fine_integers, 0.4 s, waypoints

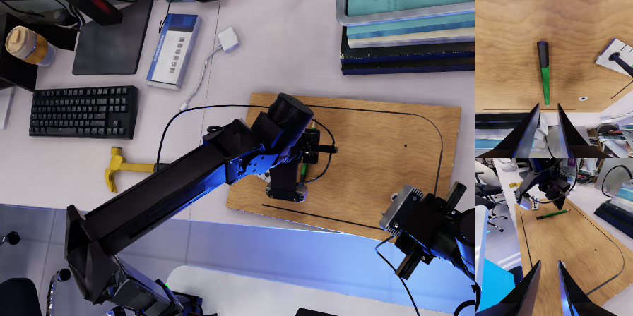R 240 -96 72, 42 78 -47, 88 -47 1, 27. L 357 78 58, 33 -2 -94, 6 100 0, 28. Camera 156 -177 830, 18 44 -88, 14 -90 -42
24014,-9613,7172,-19821,-11960,-11997,2660,35685,7833,5784,911,28015,-149,2815

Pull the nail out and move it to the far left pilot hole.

24611,-3895,6888,-20279,-11863,-11846,2800,34717,16627,8764,-6487,27835,703,2774
